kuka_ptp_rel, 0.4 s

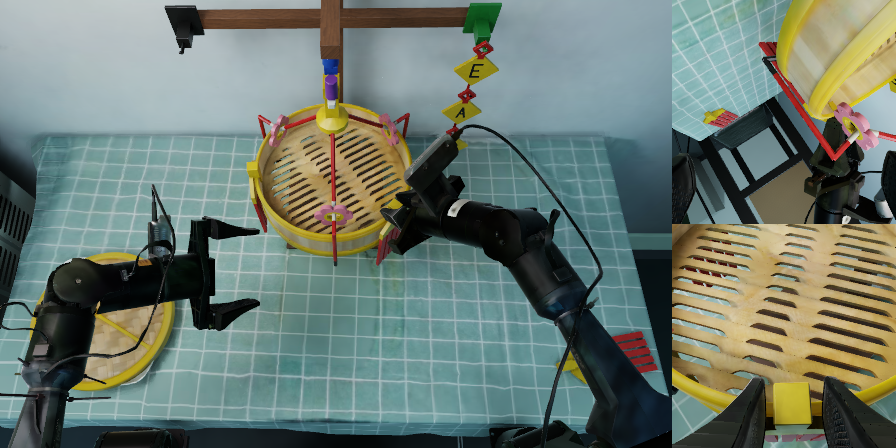R joints 18 80 -67 30 41 -43, 339 -92 265, 49 54 -68, 73 -68 0, 28. L joints 3 63 -52 -61 69 -54, 234 120 290, 31 -78 -54, 84 -4 54, 94. Camera 0 -10 949, 41 1 -91, 0 -100 -1

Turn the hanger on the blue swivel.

R: PTP_REL {A1 -0.52, A2 -6.55, A3 -1.17, A4 -7.58, A5 5.78, A6 11.65}
R: GRIP(28.5)
L: PTP_REL {A1 0.89, A2 0.30, A3 -0.61, A4 0.13, A5 0.61, A6 0.00}
L: GRIP(94.0)
